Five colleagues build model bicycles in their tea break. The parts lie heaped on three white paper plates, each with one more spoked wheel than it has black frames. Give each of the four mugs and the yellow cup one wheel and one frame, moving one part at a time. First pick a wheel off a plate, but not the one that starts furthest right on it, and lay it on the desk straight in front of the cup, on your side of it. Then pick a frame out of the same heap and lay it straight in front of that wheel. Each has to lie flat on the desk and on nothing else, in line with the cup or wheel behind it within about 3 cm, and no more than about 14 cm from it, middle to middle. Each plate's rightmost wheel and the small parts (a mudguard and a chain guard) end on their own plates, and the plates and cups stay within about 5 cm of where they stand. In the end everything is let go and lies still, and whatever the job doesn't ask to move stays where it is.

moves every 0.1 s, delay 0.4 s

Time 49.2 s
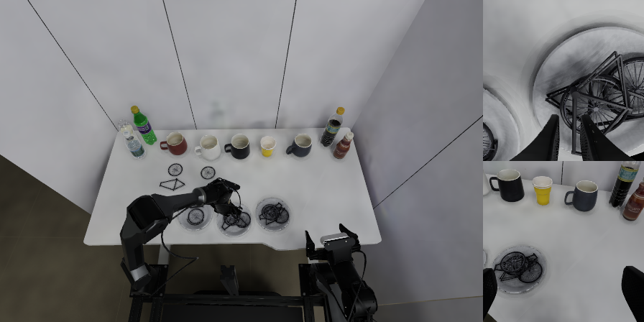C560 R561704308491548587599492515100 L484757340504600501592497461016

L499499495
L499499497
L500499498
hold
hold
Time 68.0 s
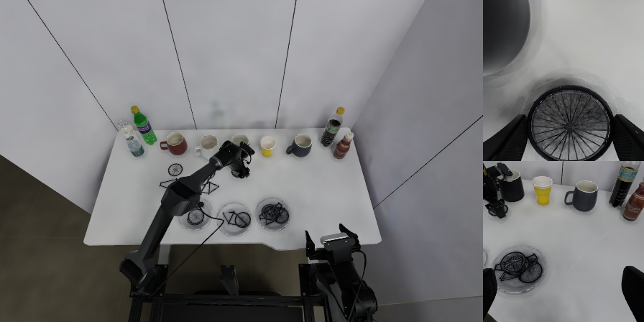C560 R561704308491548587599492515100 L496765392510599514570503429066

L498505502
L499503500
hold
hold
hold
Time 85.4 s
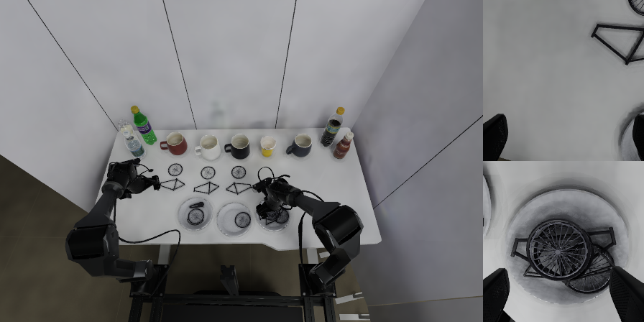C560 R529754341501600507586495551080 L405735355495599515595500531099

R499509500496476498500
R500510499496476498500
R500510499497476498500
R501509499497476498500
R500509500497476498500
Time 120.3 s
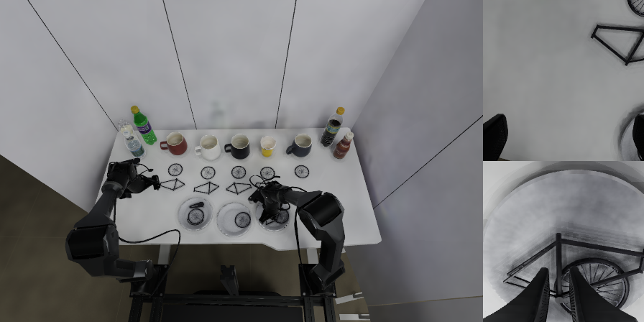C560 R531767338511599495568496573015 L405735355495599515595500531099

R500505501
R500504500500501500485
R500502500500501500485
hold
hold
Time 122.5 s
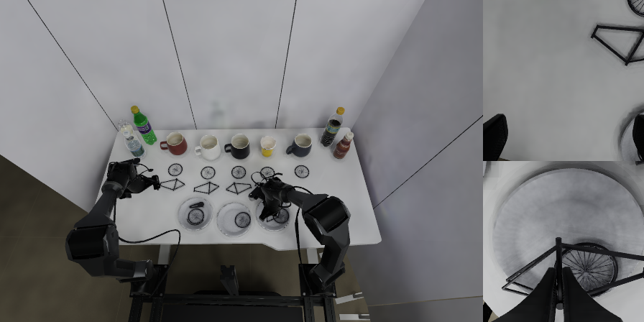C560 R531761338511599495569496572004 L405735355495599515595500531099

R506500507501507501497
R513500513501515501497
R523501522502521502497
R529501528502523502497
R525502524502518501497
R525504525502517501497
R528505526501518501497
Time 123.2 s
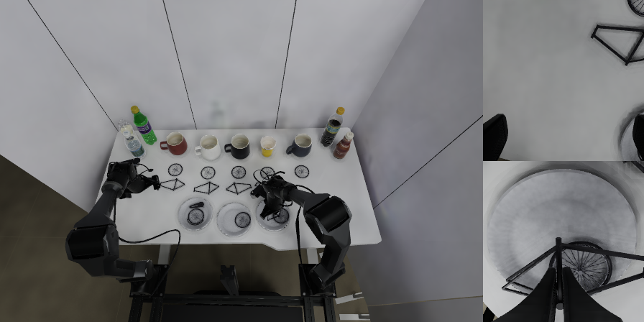C560 R533760340510599495574496567004 L405735355495599515595500531099

R527506525501517501497
R529506527501518501497
R530507528501518501497
R528508526501517501497
R529510525501518501497
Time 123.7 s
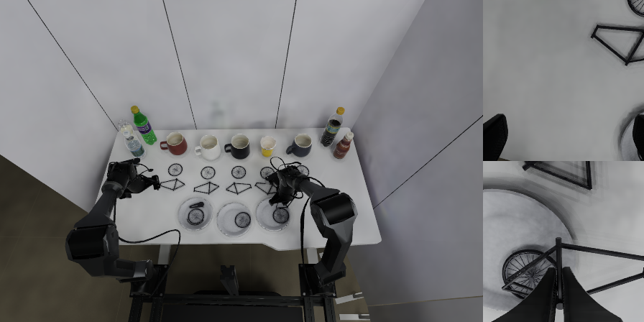C560 R544759350507600496588496547004 L405735355495599515595500531099

R528511523500518501497
R525511521500517501497
R521512518500517501497
R517513513500516501497
R514513510500515501497
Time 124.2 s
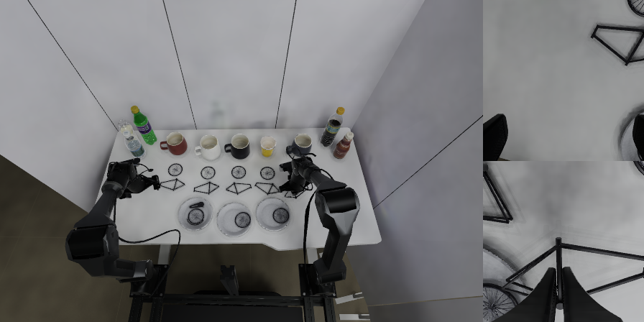C560 R555761362504600497596497526004 L405735355495599515595500531099

R511512509500513500497
R507509507500509500497
R505509505501506500497
R505511504501504500497
R505513504501504500497
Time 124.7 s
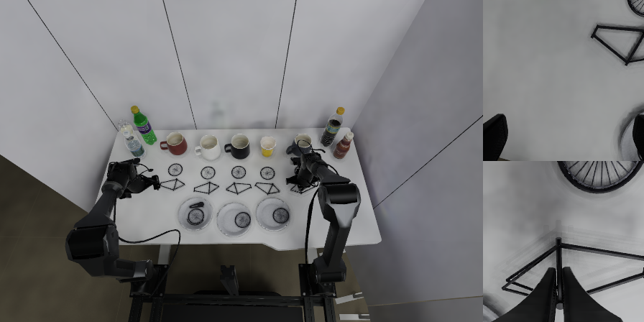C560 R562764367502600497600498508004 L405735355495599515595500531099

R504514503500504500497
R503511502500503500497
R503509502
R503508502
R503507502
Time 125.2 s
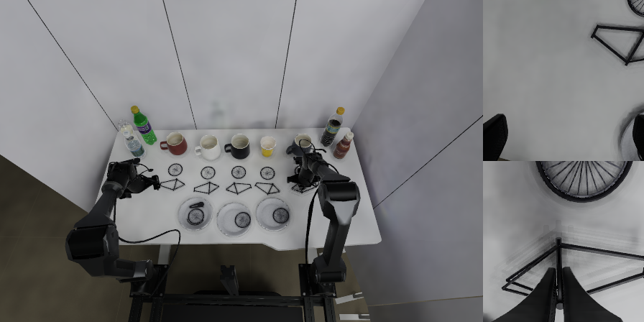C560 R563767369502600497600498501004 L405735355495599515595500531099

R502507502
R502506501
R502506501
R502506501500502500514
R502506501500502500512
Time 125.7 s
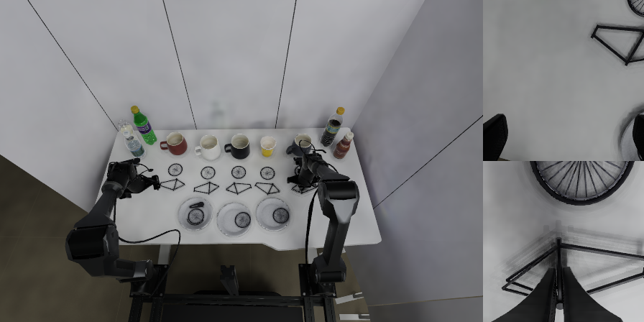C560 R563768369502600497600498500004 L405735355495599515595500531099

R502505501500502500509
R501503501
hold
hold
hold
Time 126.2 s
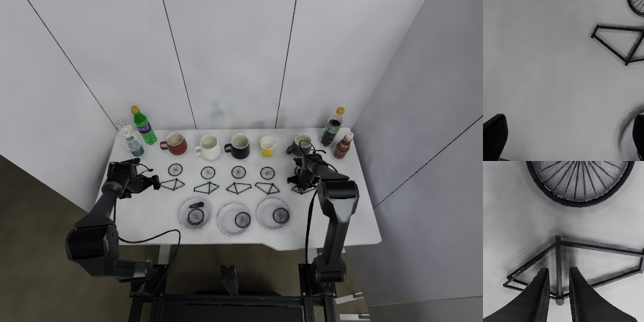C560 R564770370502600497600498499015 L405735355495599515595500531099

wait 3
R501488499
R502477498502500500500
R507459489504500500540
R512446481506499500540
R520444467505499500540
R525448458505499500540
R526457455505498500539
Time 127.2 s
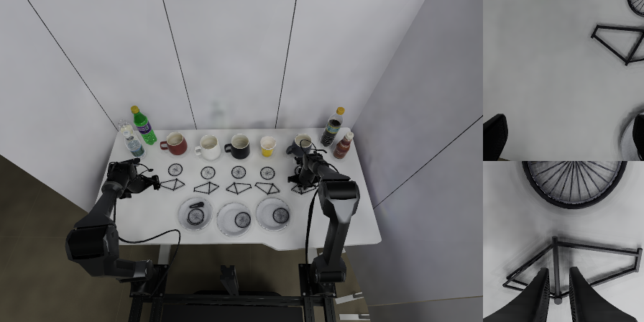C560 R564767370502600499600498498022 L405735355495599515595500531099

R525463455505498500522
R520472463505498500507
R515477469505498500500
R508487480503498500500
R503494488
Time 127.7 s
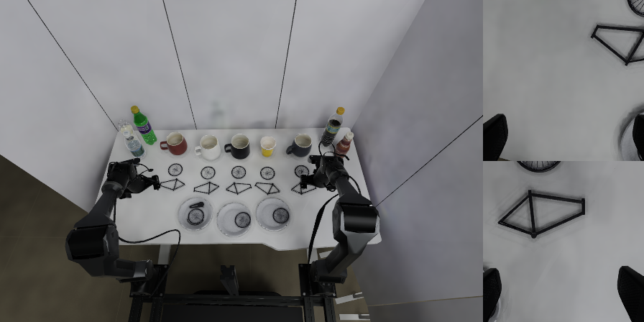C560 R573745359502599510600498496096 L405735355495599515595500531099

R499499493
R498500494
R498500494
R499500495
R499501497
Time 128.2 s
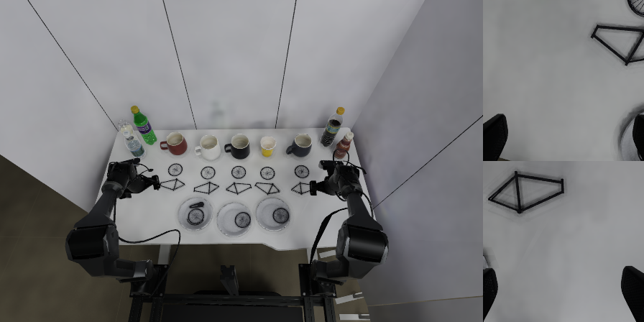C560 R579738352502599516600498496099 L405735355495599515595500531099

hold
hold
hold
hold
hold
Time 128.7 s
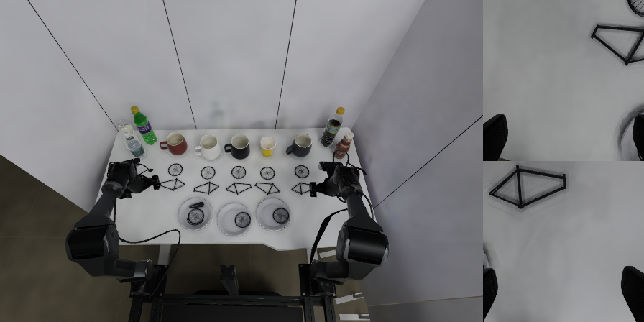C560 R579738350502599516600498498099 L405735355495599515595500531099

hold
hold
hold
hold
hold
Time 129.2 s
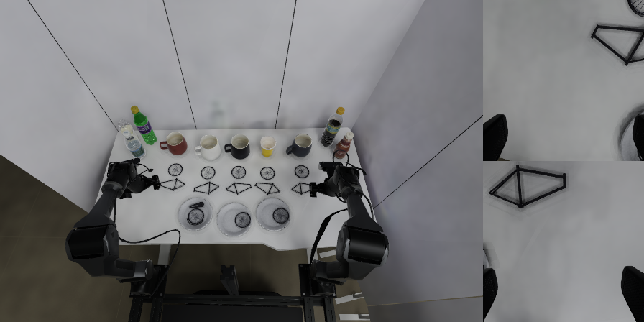C560 R579738350502599516600498498099 L405735355495599515595500531099

hold
hold
hold
hold
hold
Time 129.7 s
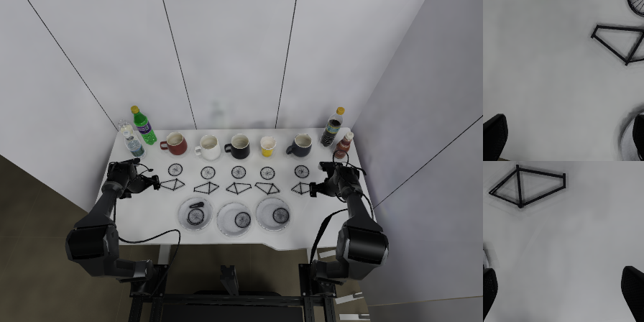C560 R579738350502599516600498498099 L405735355495599515595500531099

done
